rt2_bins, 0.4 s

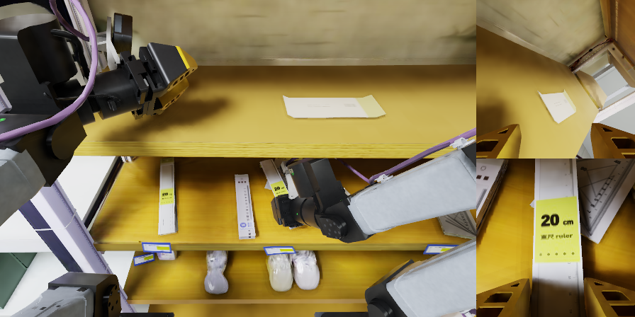R 266 -104 21, 69 21 -69, 27 -96 -2, 34. L 247 89 350, 60 -80 -1, -50 -39 77, 45. Camera -155 6 526, 76 1 -65, 0 -100 -1

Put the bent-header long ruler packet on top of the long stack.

0 110 132 129 128 129 129 201 128 128 128 128 128 128 130
